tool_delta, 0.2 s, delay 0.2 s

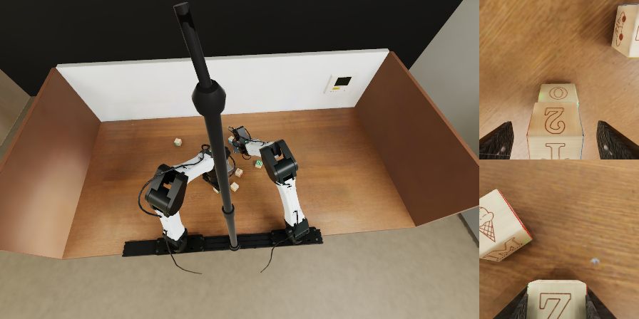R 1 973 682, -14 78 61, 98 0 22, 31. L -114 940 422, -1 100 -1, 76 0 -65, 61. Camera 995, 0 86 52, 100 0 0

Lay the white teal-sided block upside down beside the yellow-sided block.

R515499479502499500489 L501500470500500500501
